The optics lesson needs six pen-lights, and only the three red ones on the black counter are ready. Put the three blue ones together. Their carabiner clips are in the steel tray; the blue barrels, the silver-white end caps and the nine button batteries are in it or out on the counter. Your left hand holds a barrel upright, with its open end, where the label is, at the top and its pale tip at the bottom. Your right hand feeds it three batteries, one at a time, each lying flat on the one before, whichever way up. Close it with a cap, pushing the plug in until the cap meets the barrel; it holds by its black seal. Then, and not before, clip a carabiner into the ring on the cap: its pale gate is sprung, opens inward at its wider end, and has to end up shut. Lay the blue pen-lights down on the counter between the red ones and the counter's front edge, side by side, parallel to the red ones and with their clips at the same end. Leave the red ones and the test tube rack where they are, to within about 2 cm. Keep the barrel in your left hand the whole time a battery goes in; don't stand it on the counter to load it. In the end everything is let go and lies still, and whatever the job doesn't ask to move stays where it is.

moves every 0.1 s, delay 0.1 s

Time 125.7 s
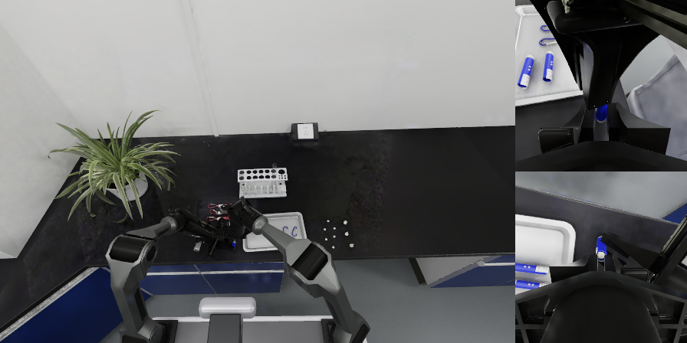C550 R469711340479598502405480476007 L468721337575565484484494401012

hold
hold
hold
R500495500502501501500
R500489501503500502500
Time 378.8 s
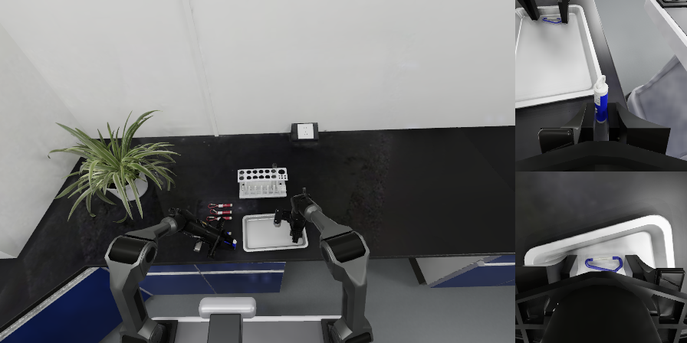C550 R532728357499600501478501402055 L469720337575565485484495401012

R498504498499500499500
R499509497498500499500
R500508497498500499482
R501507498498500499482
R501507499499500500491
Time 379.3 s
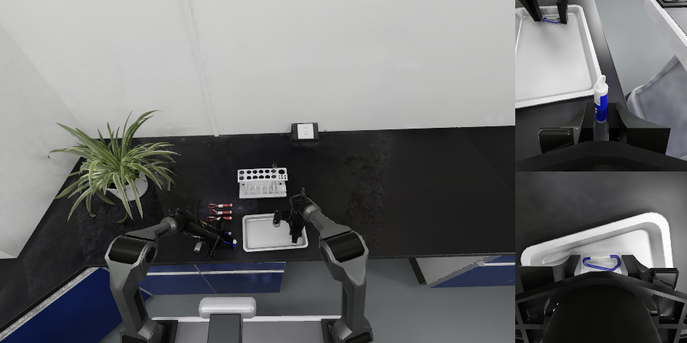C550 R531729357500600500478500402047 L469720337575565485484495401012

R501507499499500500494
R501507499499500499494
R501507498499500499494
R501506498499500500504
R501506499
R501506498
R501506498
R500495500502500500500
R499484503505500501500
R488485503504500501500
R477486502504500502500
R480494501502500501500
R490502500500500500500
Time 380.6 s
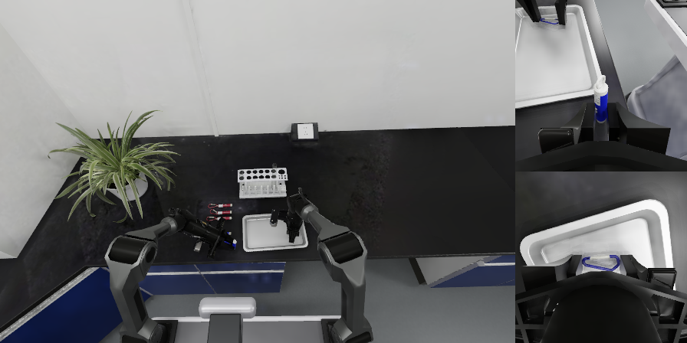C550 R527727357499600502478501402044 L469720337575565485484495401012

R498507499498500499500
R501508499497500499500
R501504500499500500514
R501504500499500500513
R501504499499500500508
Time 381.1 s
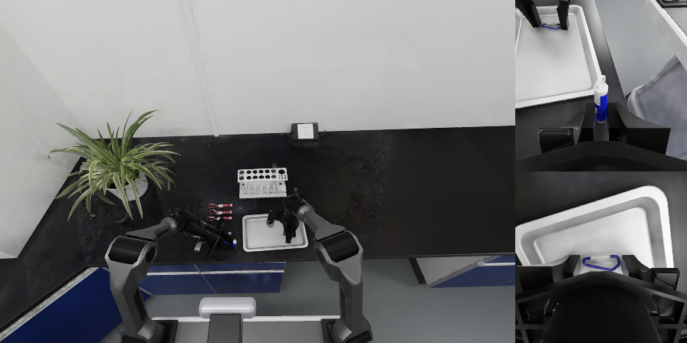C550 R525729357500600500478500402052 L469720337575565485484495401012

R502504499
R502504498
R502504498
R502504498
R502504498
R501497500501500500500
R500490502503500501500
R500481504505500502495
R501472507507501503495
R501474509507501502491
R502481511505501502493
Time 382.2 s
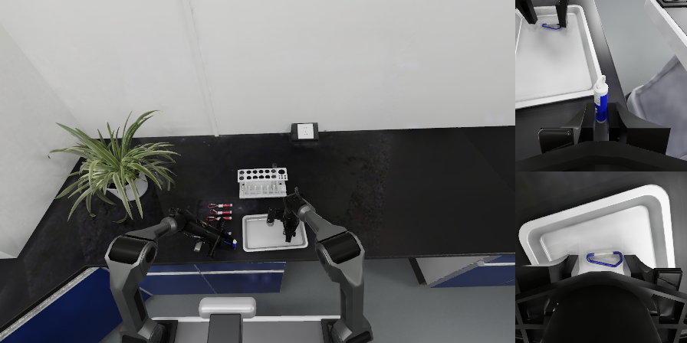C550 R525726358499600503478502403051 L469720337575565485484495401012

R503487512504502501500
R503488511503502501500
R503491507502516502494
R503492505501529503494
R502492504501545504491
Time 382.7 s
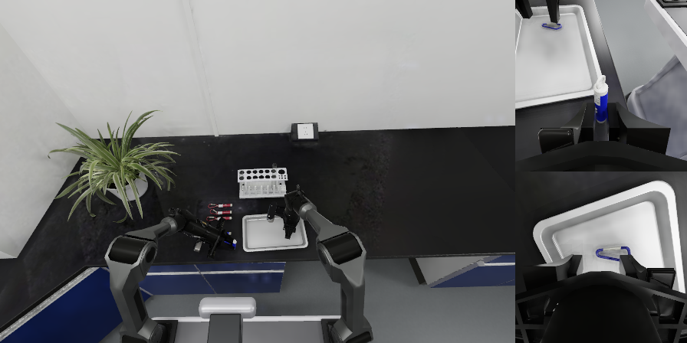C550 R525724360498600505470504405042 L469720337575565485484495401012

R502492504500553505493
R502491504500558506492
R502491504501559506494
R502491504501559506500
R501491504501559506500
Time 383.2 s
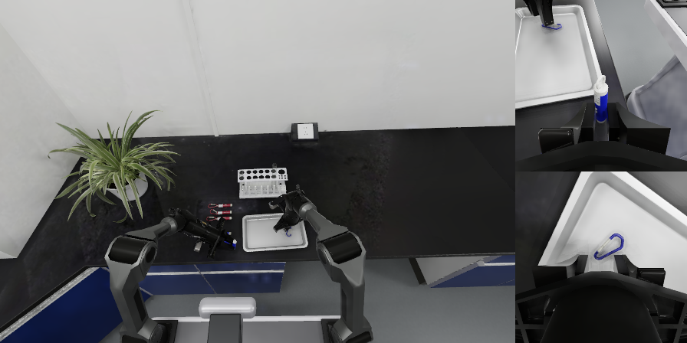C550 R525724359498600505413500450030 L469720337575565485484495401012

R502491504501559506500
R502491504501560506500
R502491504501551505500
R501491504501542504500
R501491504502525503500
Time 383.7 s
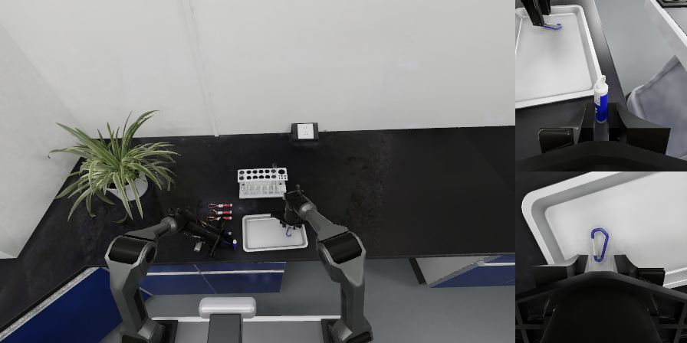C550 R525724359497600505404496527029 L469720337575565485484495401012

R502491504502513502500
R501491505503504501500
R501491505503502501500
R501491505503501501500
R501491505
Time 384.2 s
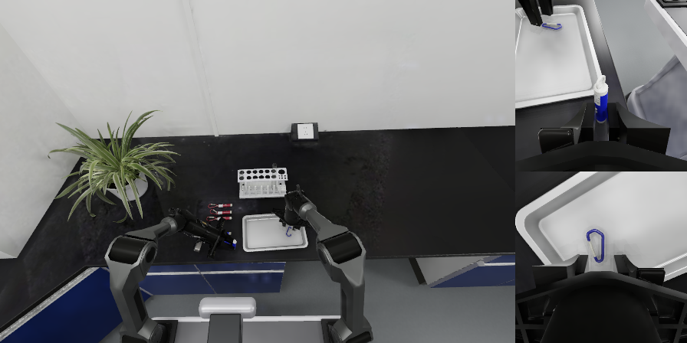C550 R525724359498600505409496541029 L469720337575565485484495401012

R501491504
R501492504
R500493503
R500496502
R500498501
hold
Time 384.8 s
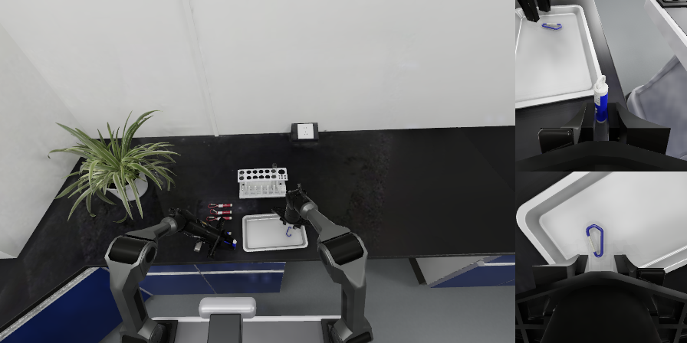C550 R525722360497600507409494542029 L469720337575565485484495401012

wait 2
R501507498497500499500
R501514496495500498500
R501519495494500498500
R501523494494500498500
R501518495496500499500
R500512497
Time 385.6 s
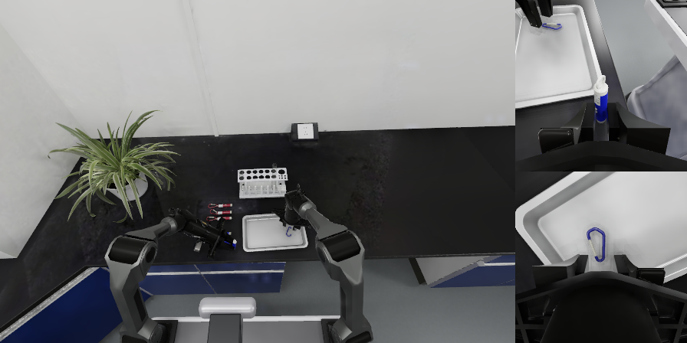C550 R526726359498600504409497542029 L469720337575565485484495401012

R500508496
R500508496
R500508496
R500508497
R501512496497500499500
R501515494496500498500
R501511495497500499478
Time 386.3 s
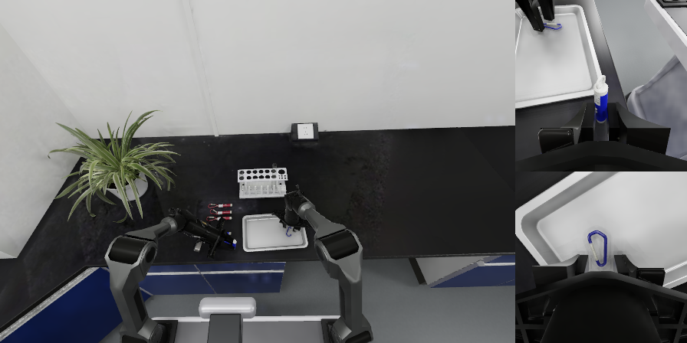C550 R526728359499600502409498542029 L469720337575565485484495401012

R501507496498500499478
R500507497498500499490
R500507497498500499495
R500507497498500499495
R500507496498500499495
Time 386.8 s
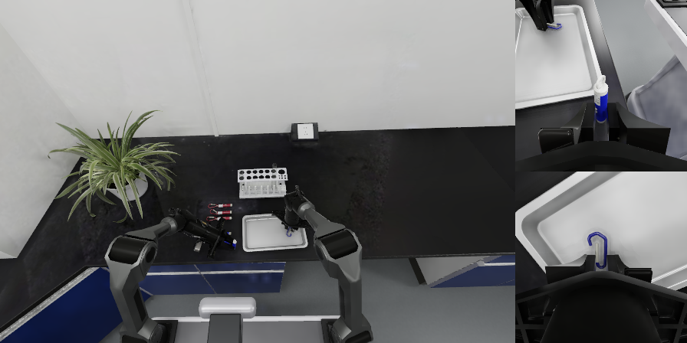C550 R526729359499600501410499543013 L469720337575565485484495401012

R500506497
R500506497
R500506497
R500506497
R498491498502500501490
R496476500506500502490
R483466500508501504490
R470456502511502505490
R460459500511502506490
R456463499510503507490
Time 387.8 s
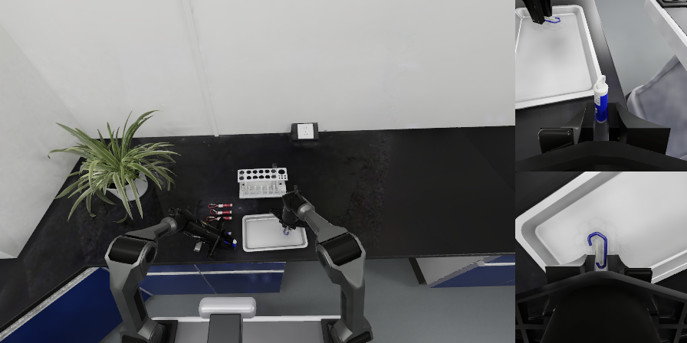C550 R523723358497600506410495544012 L469720337575565485484495401012

R457467499508503507490
R470474502507502505490
R470475500506502506490
R466474498506503506490
R459471496507503508490
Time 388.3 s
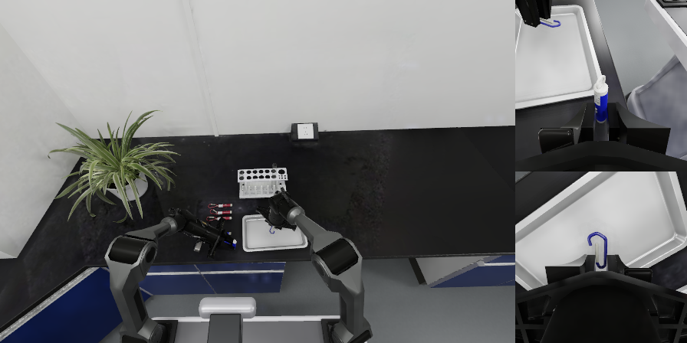C550 R509716357492599514413487547012 L469720337575565485484495401012

R468474497506502506490
R468474496505502507490
R465473495505502507490
R459471492506502508490
R469476494505501507490
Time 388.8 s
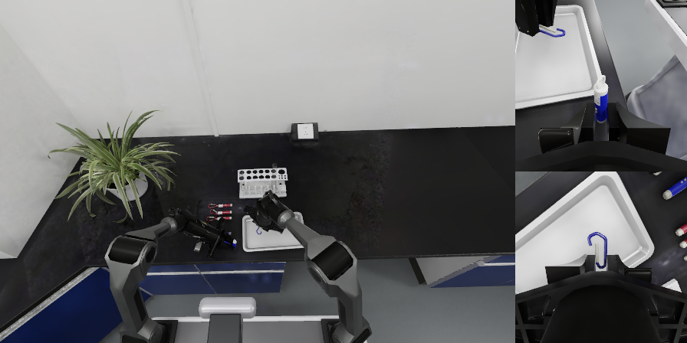C550 R494711353487598518416479550012 L469720337575565485484495401012

R469477492504501507490
R467475491505502508490
R466474491505502508490
R467476490504501508490
R470477493504500507490
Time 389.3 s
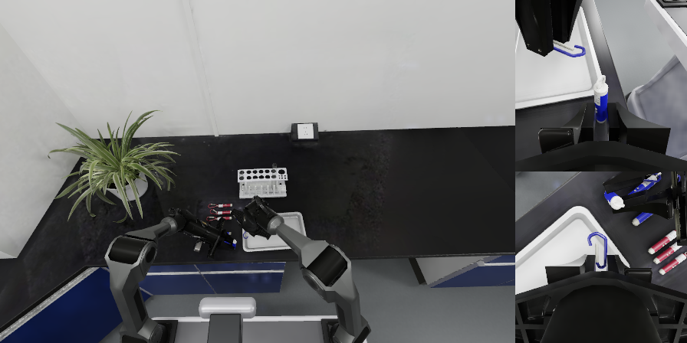C550 R483708348482597519419475553012 L469720337575565485484495401012

R475480495504500506490
R479482495503500506490
R485486497503500505490
R487488499503499504490
R487490500503499503490
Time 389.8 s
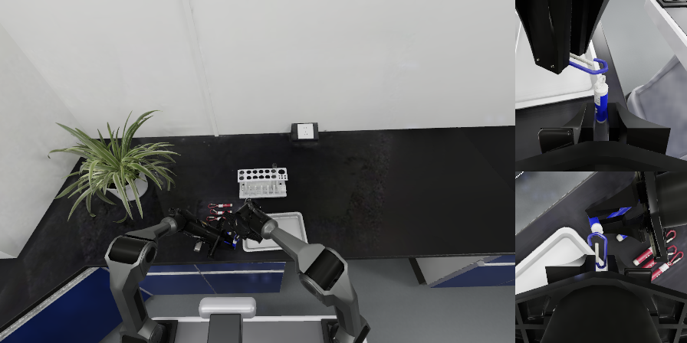C550 R475705344478596520420471553012 L469720337575565485484495401012

R486490500503498503490
R486491501503498503490
R486490500503498503490
R487490500503498503490
R489489501503499503490
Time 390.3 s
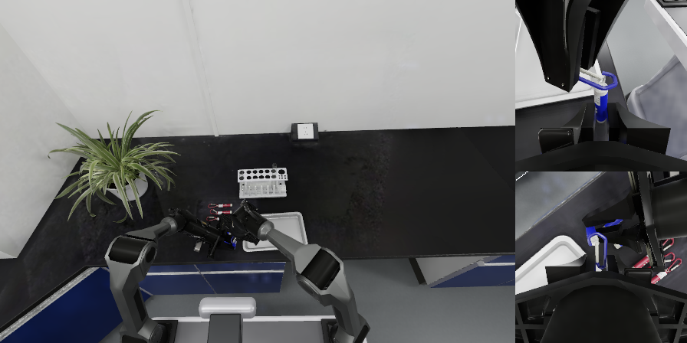C550 R472706343478596519420471552012 L469720337575565485484495401012

R491489502503499503490
R492488503503499504490
R493488503503499503490
R493488503503499503490
R493488503504499503490
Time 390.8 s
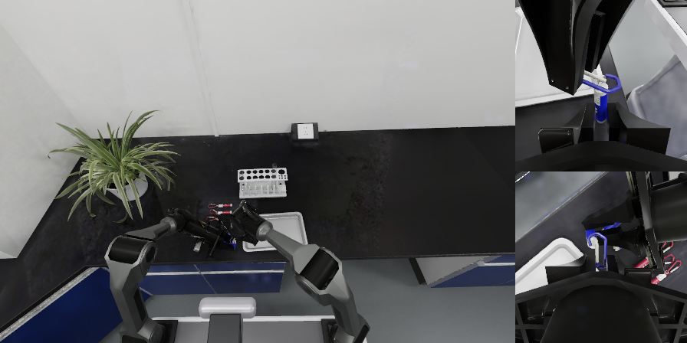C550 R471706343478596519420471552012 L468720337575565485484495401012

R495489503503499503490
R497491502502499503490
R498492503502499502490
R499493503
R499495502
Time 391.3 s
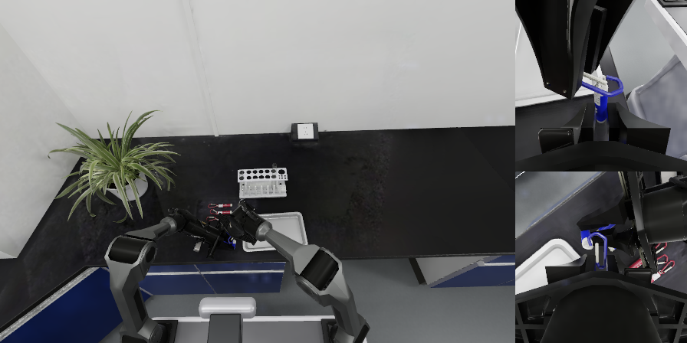C550 R470705343476595520420469551012 L468720337575565485484495401012

R500497501
hold
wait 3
R501507501499501499490
R501513500498501498490
R501516500498501497490
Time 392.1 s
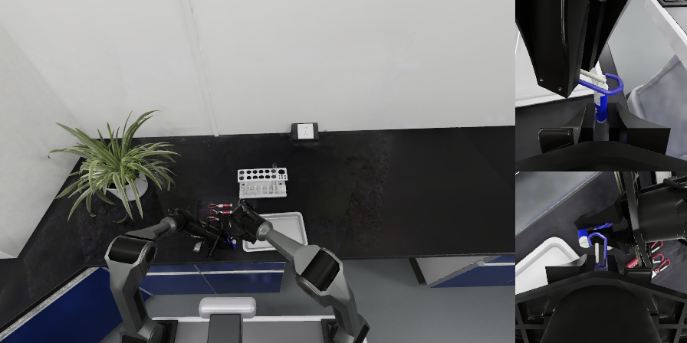C550 R469704343475595521420468550012 L468720337575565485484495401012

R502518500497501497490
R502518499497501497490
R502512499498501498490
R502508499
R502508499
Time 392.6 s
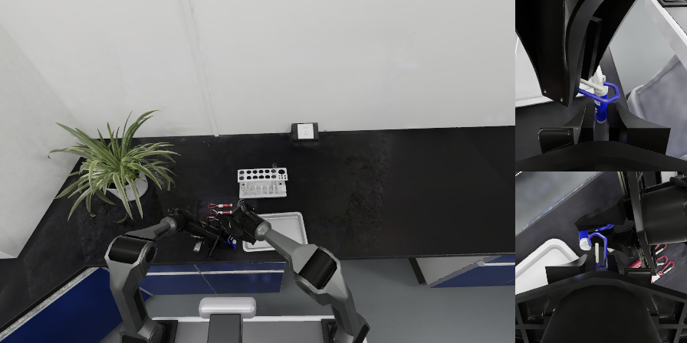C550 R469706343476595520419469551012 L468720337575565485484495401012

R502508499
R502508499
R502508499
R504508501
R506506503
R507505504499502499490
R507504505499503499490
R506504503
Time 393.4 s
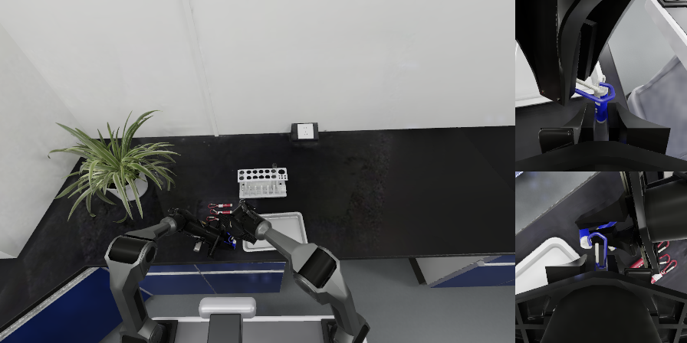C550 R470707344477595520420470552012 L468720337575565485485495401012

R506504503
R506504503
R506504503
R506504503
R506504503
R505504503
R504503502
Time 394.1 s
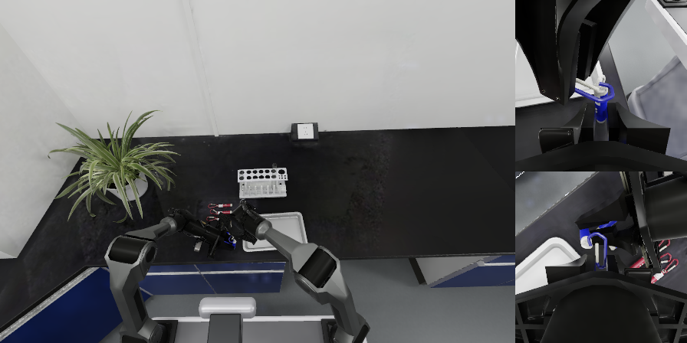C550 R470707344477595520421470553012 L468720337575565485485495401012

R503502502
hold
R497500496
R497500496
R497500496
R498500497
R498500498
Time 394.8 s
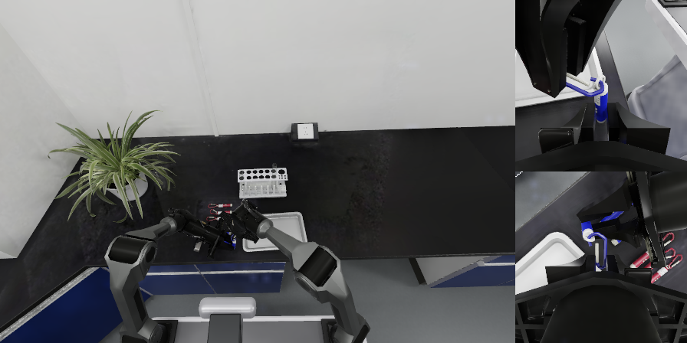C550 R472708346478595520421471554012 L468720337575565485485495401012

R499500498
hold
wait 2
R500500500500500500517
R500500500500500500517
R500500500500500500512
